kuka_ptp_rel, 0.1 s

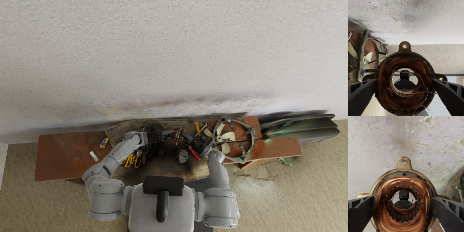R joints -99 -72 79 -69 75 41 49, 356 -62 251, 54 84 4, 0 5 -100, 74. L joints 76 -59 -41 -64 -92 37 -44, 362 -13 254, 26 -96 -4, -1 -5 100, 73. Camera 62 -26 1494, 32 1 -95, 8 -100 1

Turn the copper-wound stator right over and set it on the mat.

R: PTP_REL {A1 -0.23, A2 -0.11, A3 0.17, A4 -0.30, A5 0.20, A6 -0.03, A7 -0.43}
R: GRIP(33.3)
L: PTP_REL {A1 -0.09, A2 0.02, A3 0.07, A4 0.00, A5 0.01, A6 0.09, A7 -0.05}
L: GRIP(31.5)
